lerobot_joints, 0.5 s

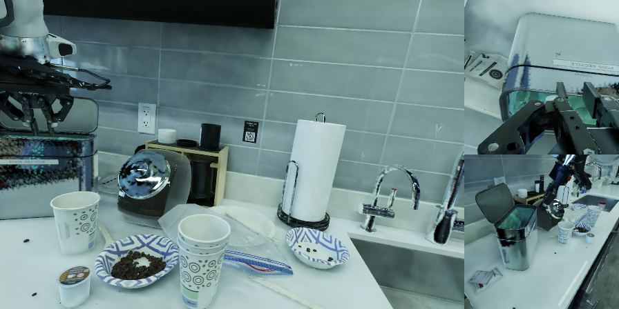R joints 23 -6 12 -133 22 152 -44, 483 354 241, 27 38 -89, -87 50 -5, 25. Camera 267 -289 341, 84 50 -20, 53 -84 11
{"j1.pos": 22.5, "j2.pos": -6.5, "j3.pos": 12.0, "j4.pos": -133.3, "j5.pos": 21.6, "j6.pos": 151.8, "j7.pos": -44.0, "grip.pos": 29}

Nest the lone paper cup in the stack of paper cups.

{"j1.pos": 14.8, "j2.pos": -7.7, "j3.pos": 15.9, "j4.pos": -134.9, "j5.pos": -6.1, "j6.pos": 131.7, "j7.pos": -21.7, "grip.pos": 39}
